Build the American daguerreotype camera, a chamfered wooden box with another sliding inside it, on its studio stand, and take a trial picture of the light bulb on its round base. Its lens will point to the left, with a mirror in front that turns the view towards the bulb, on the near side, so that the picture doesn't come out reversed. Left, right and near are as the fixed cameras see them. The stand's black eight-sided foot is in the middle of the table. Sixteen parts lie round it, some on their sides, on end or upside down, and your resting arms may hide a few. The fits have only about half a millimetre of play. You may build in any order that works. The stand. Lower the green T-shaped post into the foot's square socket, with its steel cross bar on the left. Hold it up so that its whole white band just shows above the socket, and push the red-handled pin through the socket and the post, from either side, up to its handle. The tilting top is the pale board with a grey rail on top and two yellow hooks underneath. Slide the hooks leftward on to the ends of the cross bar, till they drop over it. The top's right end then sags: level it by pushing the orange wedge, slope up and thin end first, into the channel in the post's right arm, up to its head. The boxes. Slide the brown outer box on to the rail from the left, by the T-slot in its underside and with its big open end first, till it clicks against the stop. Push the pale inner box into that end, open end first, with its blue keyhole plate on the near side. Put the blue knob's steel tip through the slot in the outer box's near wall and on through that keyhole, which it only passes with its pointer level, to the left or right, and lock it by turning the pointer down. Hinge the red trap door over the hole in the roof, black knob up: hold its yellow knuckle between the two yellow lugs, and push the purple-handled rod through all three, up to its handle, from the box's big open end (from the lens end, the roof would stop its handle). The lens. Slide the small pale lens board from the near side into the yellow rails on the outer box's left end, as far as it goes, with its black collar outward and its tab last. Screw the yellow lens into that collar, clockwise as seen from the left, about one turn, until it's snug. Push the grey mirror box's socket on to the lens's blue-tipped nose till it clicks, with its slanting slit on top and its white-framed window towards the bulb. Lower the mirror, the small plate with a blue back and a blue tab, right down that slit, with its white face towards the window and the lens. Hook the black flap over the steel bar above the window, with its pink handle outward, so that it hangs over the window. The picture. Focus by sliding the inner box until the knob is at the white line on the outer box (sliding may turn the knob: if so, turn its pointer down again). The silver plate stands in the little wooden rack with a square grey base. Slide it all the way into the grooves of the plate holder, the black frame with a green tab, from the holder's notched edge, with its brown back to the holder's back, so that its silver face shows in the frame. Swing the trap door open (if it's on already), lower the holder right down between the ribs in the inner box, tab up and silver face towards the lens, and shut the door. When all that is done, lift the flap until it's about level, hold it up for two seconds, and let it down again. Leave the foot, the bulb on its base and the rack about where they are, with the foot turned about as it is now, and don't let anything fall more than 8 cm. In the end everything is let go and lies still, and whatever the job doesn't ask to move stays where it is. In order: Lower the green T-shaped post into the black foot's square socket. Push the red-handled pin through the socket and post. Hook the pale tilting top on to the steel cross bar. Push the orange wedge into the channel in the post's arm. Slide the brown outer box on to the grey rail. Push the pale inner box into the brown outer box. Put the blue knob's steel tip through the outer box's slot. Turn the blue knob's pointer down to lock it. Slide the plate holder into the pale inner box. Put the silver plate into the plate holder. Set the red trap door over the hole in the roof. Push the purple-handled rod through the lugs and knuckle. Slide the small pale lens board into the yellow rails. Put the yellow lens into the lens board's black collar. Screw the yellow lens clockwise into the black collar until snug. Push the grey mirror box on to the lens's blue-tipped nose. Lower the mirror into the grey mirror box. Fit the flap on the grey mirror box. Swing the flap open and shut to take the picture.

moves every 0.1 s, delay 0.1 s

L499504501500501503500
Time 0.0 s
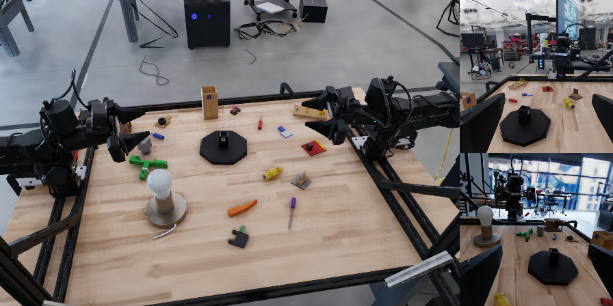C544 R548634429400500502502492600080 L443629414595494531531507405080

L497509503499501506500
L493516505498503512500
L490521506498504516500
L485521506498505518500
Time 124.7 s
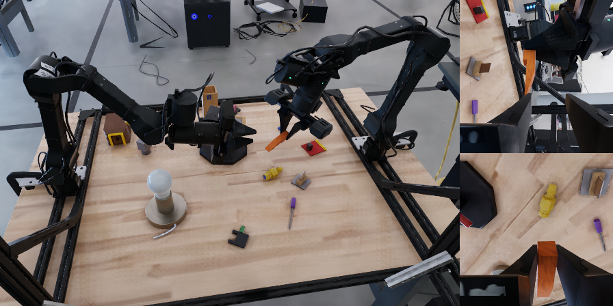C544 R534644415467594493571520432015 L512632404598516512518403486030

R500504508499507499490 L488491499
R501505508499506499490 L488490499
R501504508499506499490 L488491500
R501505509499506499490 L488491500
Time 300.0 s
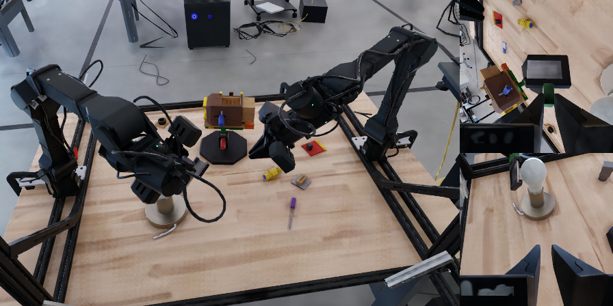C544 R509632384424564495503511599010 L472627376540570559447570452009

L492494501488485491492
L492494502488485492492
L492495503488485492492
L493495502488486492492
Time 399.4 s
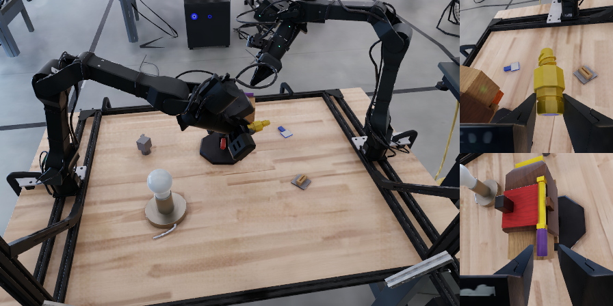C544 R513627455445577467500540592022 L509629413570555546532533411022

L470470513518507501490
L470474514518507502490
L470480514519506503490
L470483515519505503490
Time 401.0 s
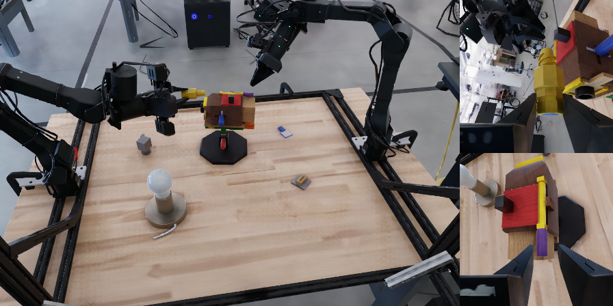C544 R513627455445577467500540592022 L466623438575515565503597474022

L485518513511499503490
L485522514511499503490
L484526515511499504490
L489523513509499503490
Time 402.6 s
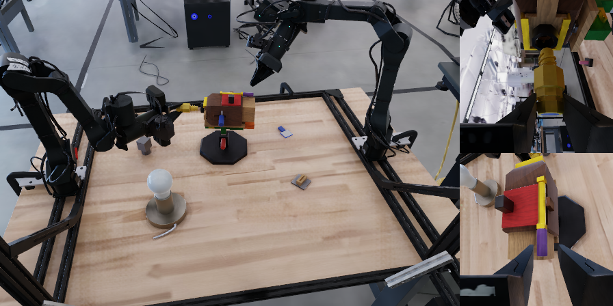C544 R513627455445577467500540592022 L461641449573504569496600499022

L503500499
hold
hold
hold
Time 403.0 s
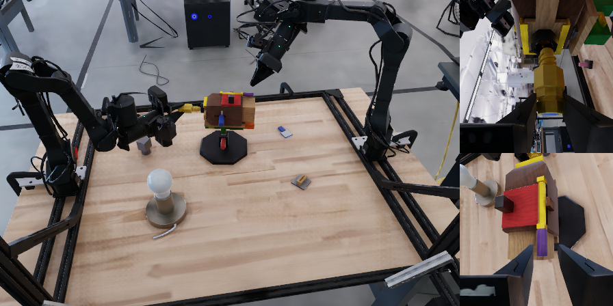C544 R513627455445577467500540592022 L462641449573504569496600499022

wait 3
L500499501
L500498500501500500490
hold
L500499500
L500500500
L501500500
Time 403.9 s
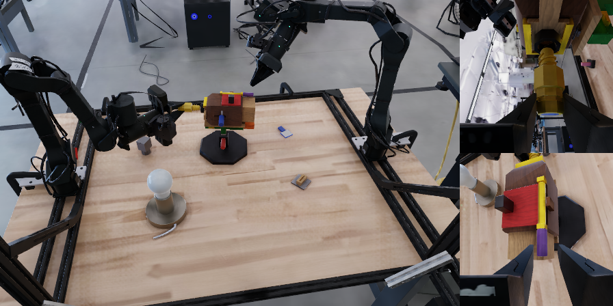C544 R513627455445577467500540592022 L462640449573503569496600500022

L504500500
L505500500
L506500499
L505502500
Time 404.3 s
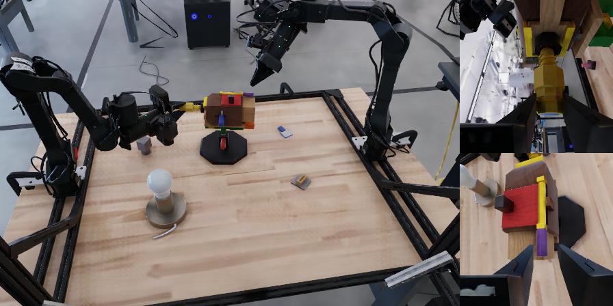C544 R513627455445577467500540592022 L463640449573503569496600500022

L504501499
L504500500
L505500500
L504500500
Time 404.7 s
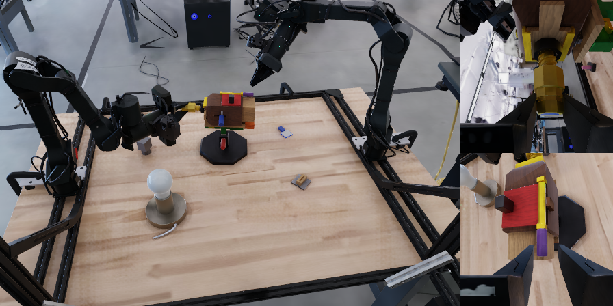C544 R513627455445577467500540592022 L465640449573503569496600500022

L502500500
L502500500
hold
hold
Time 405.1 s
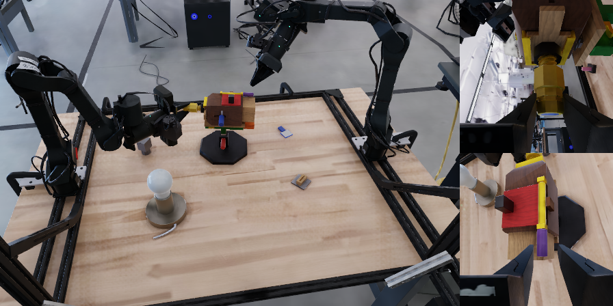C544 R513627455445577467500540592022 L466640449573503569496600500022

hold
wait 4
L501500500500501500509
L502500501
L503500501503501499500
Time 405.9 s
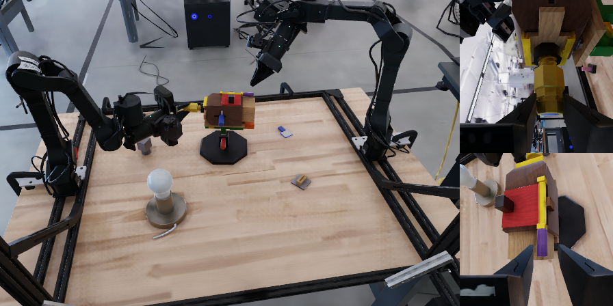C544 R513627455445577467500540592022 L466640449573503568496600500022

L504499500506501499500
L503500500508500499500
L501500500507500500500
L500500500504500500514
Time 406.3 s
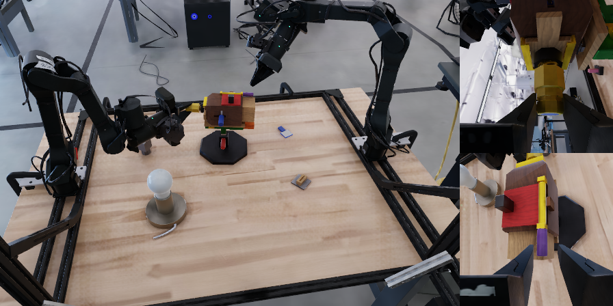C544 R513627455445577467500540592022 L468640449574497568497600508022

L500501500501500501510
L500501500495500500506
L500501500489500500500
L500501500484500500500
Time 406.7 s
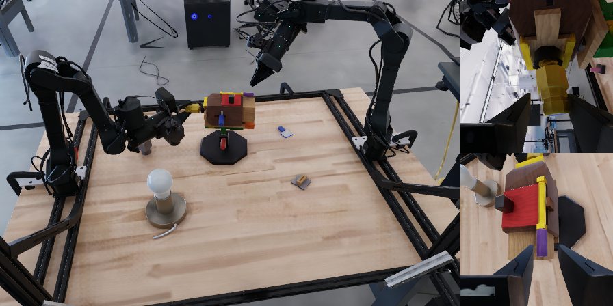C544 R513627455445577467500540592022 L468640449573500568497600504032

L500501500481500501500
L500502500479500501500
L500501499479501501500
L500501499480501500500
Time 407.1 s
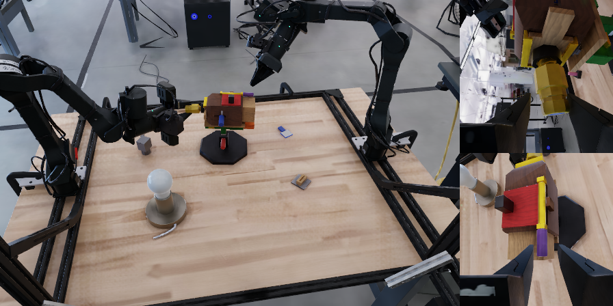C544 R513627455445577467500540592022 L467641449573517567496598480032

L501501499480500500500
L501501500479500501500
L501500499479501501500
L500501499480501500500
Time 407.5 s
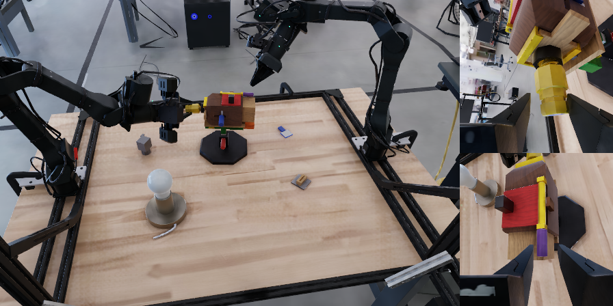C544 R513627455445577467500540592022 L467642449572538558495586450032

L500499498480500500500
L501499499479500500500
L500501499479501501500
L500500499480501500500
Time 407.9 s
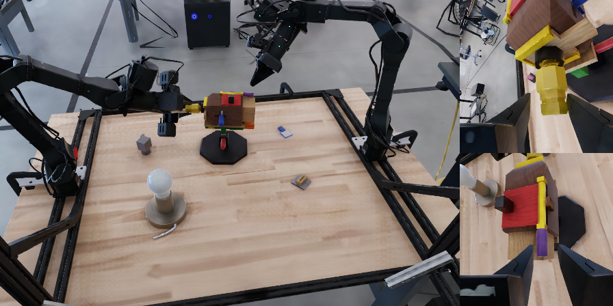C544 R513627455445577467500540592022 L468641449572553545495569428032

L500502498479500501500
L500501498479500501500
L500501499480500501500
L500501499480501501500
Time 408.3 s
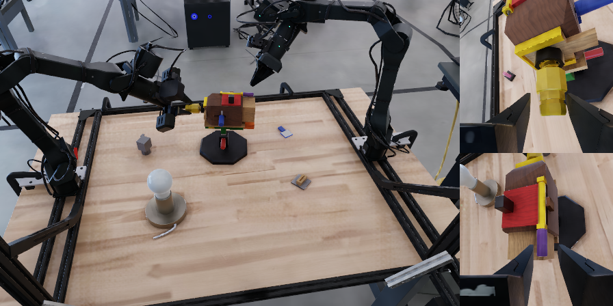C544 R513627455445577467500540592022 L467642448571564529495546411032

L500500498479501500500
L500499498479500500500
L500500498479500501500
L500500498480500501500
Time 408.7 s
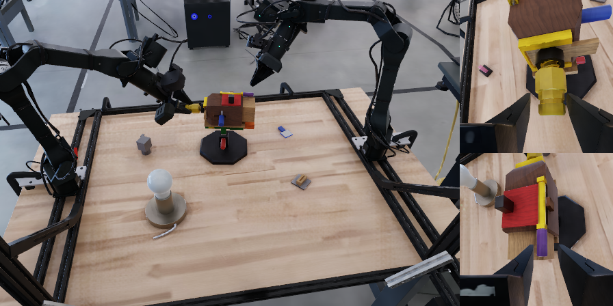C544 R513627455445577467500540592022 L468642448570570512495522403032

L500500498480500500500
L500499499479500500500
L500500498479500501500
L500499498479500501500
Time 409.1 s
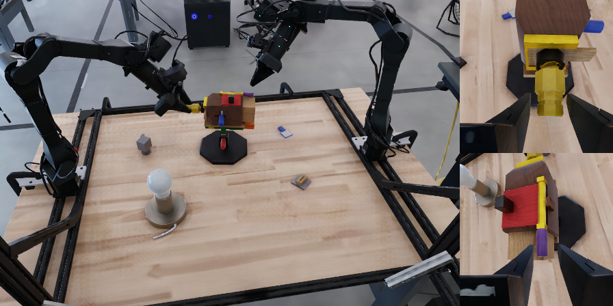C544 R513627455445577467500540592022 L468642447570571492495494400032

L500500498479500501500
L500500498479501500500
L500498499480500500500
L500499499480500500500
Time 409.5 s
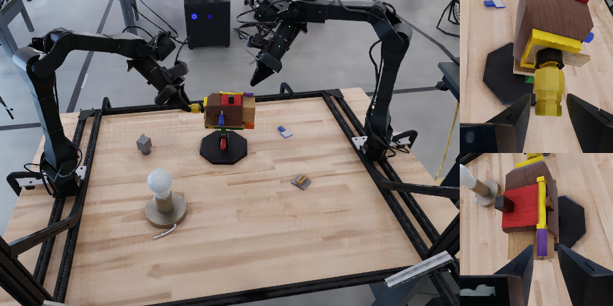C544 R513627455445577467500540592022 L468642447569566470496462408032

L500499498479500500500
L499499499482500500500
L500498499485500501500
L500499499491500500495
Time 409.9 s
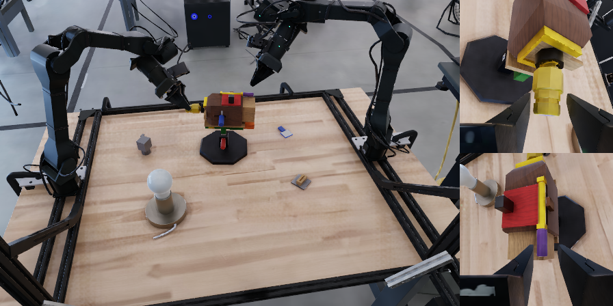C544 R513627455445577467500540592022 L467642446569557455497440420032

L500500499496500500495
L500500500499500500495
L500500500500500500495
L500500500504500500495
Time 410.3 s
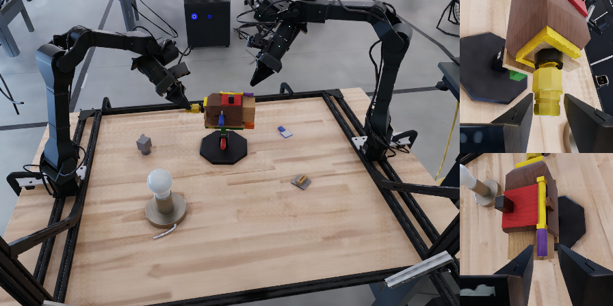C544 R513627455445577467500540592022 L468642446569555453497437422026

L500500500508500500495
L501500500514500500495
L501501500518500500495
L500501501520500499495
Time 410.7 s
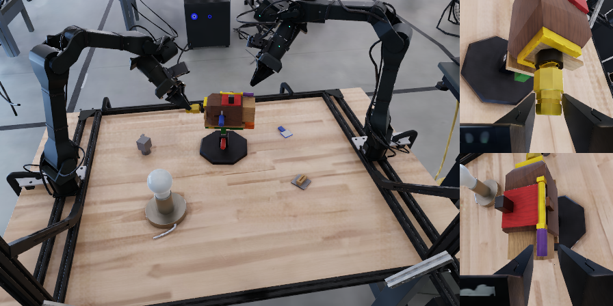C544 R513627455445577467500540592022 L468642446569562463497452412023

L500501501520500499509
L500501500520500500500
L500501501520500500500
L500501501521500499500
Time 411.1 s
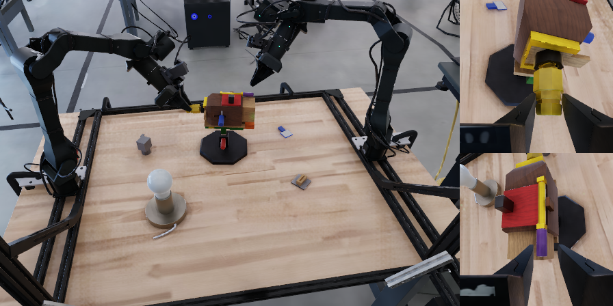C544 R513627455445577467500540592022 L468642447570569481496478402024

L500501501521500499500
L501500501520500500500
L501500501520500500500
L500500501521500499500
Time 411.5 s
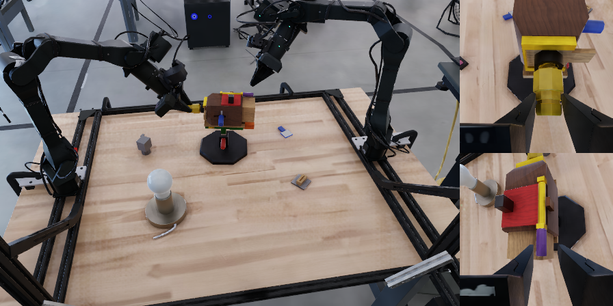C544 R513627455445577467500540592022 L468642447570571501495507400024

L500501501520500499500
L500501501520499500500
L500500501520499500500
L500500501521500499500
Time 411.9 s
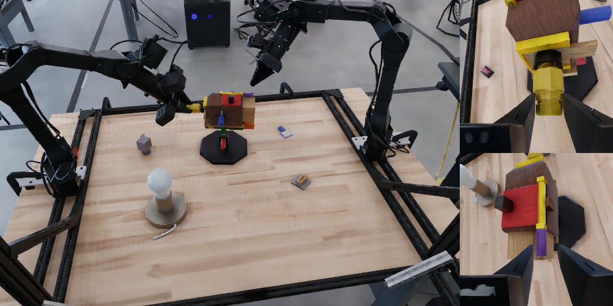C544 R513627455445577467500540592022 L468642448570568522495535406024

L500500501520500499500
L500499501520500499500
L500499500520500499500
L500499501521500500500
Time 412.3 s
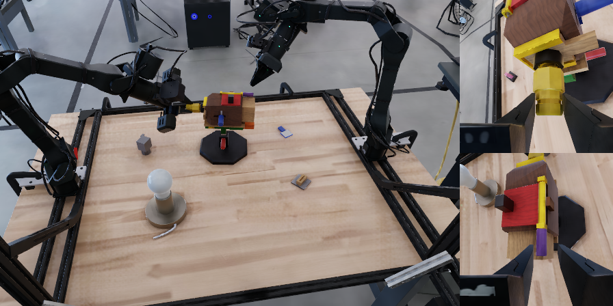C544 R513627455445577467500540592022 L468642449572558539495560420024

L500499501521499500500
L500499501521500499500
L499499501520500499500
L500500500520500499500
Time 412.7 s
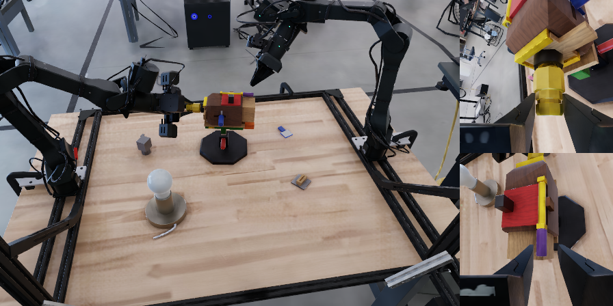C544 R513627455445577467500540592022 L468641449572544553495580441024

L500499500520500499500
L500499500521499499500
L500499500521500500500
L500500500520500500500
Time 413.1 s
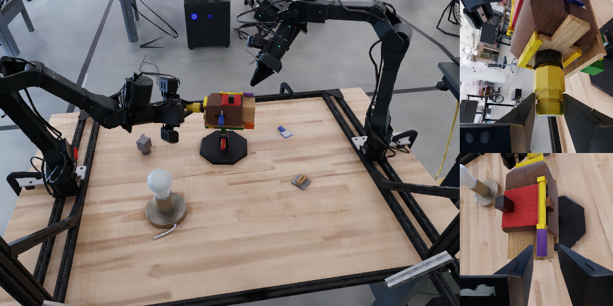C544 R513627455445577467500540592022 L468641449573528563496593463023

L499499501520500500500
L499499500520500499500
L500499499520500499500
L499500500516499500500
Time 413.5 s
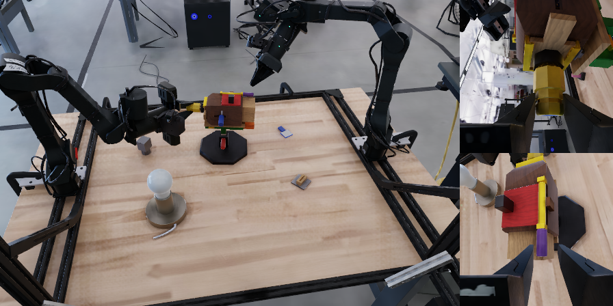C544 R513627455445577467500540592022 L469640449574507567497600493023

L500500499512500500500
L500500499505500500500
hold
hold
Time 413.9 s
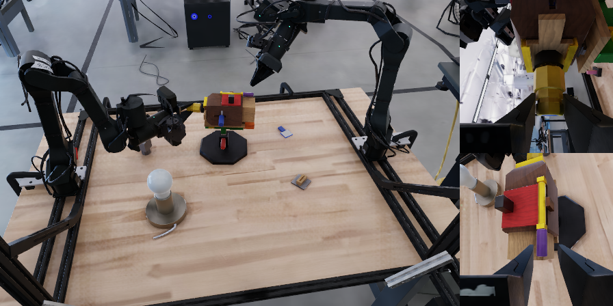C544 R513627455445577467500540592022 L469640449573500568497600504023

hold
hold
hold
L500500500500500500514
L500500500500500500509
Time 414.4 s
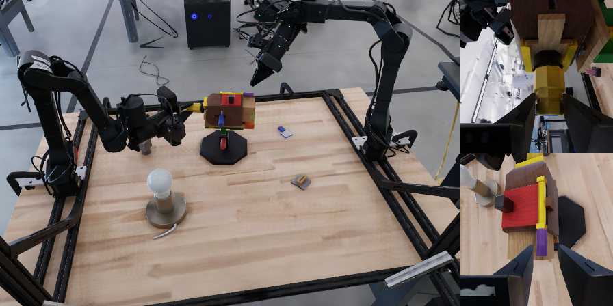C544 R513627455445577467500540592022 L469640449573500568497600503025

L500500500496500500500
L500500500491500501500
L500501500485500501500
L500501501481500500500
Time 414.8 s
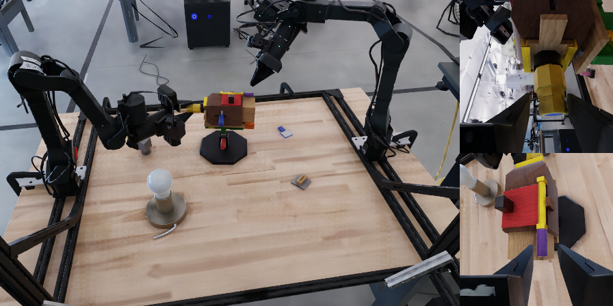C544 R513627455445577467500540592022 L469640449573509568495600492033

L501501500480501500500
L500501500480501500500
L500501500479500500500
L500500500479500501500
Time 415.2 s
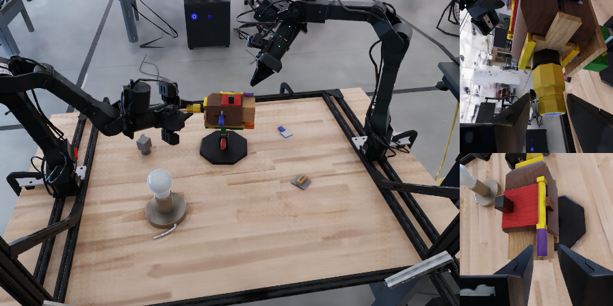C544 R513627455445577467500540592022 L468641449573525564495595468033

L500500499480500501500
L501500499480500500500
L501500499480500500500
L501499500479500500500
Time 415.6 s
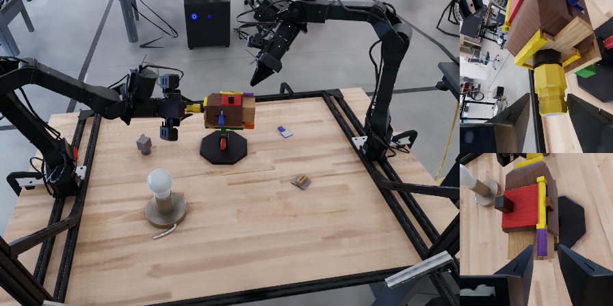C544 R513627455445577467500540592022 L469642449572545553495580440033

L500500499479501500500
L500499499480501500500
L500501499480500501500
L501501498479500501500
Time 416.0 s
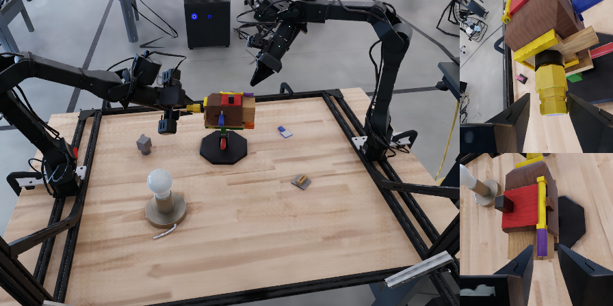C544 R513627455445577467500540592022 L468642448571559539494559420033

L501500499479500500500
L500500499480501500500
L500499500480500500500
L500499500480500500500
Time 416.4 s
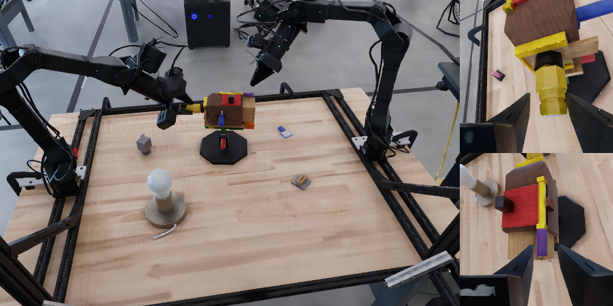C544 R513627455445577467500540592022 L469642448571567523495537407033

L500500499480500500500
L500500499480501501500
L500500499485501501500
L501499499489500500500
